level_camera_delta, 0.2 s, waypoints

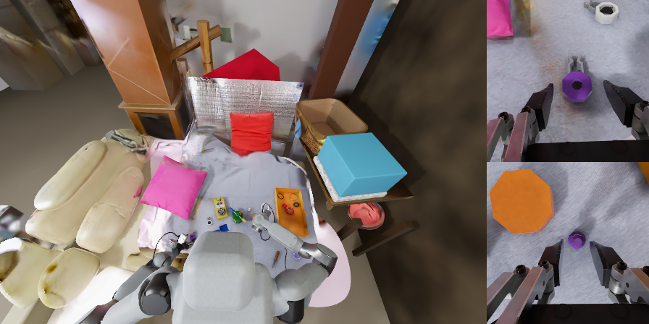R 155 1293 494, 13 97 22, 84 1 -54, 33. L -336 1307 423, 27 71 65, 92 0 -39, 57. Camera 1330, 1 76 65, 100 -2 0

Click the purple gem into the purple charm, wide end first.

R503512501500500499497 L501512505500500500494
